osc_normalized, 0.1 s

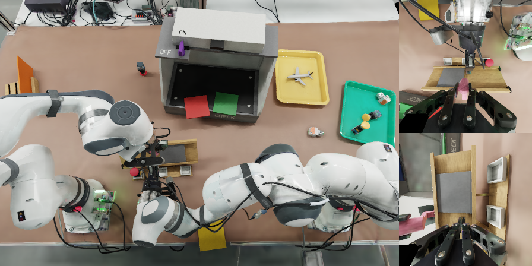R 131 220 92, 88 6 -47, -47 -5 -88, 2. L 150 205 209, 1 -1 -100, -8 100 -1, 26. Camera -88 16 1042, 35 1 -94, 0 -100 -1

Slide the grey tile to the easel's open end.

[0.000, -0.003, 0.002, 0.000, 0.000, 0.000, 0.96, 0.000, 0.000, 0.000, 0.000, 0.000, 0.000, 0.99]
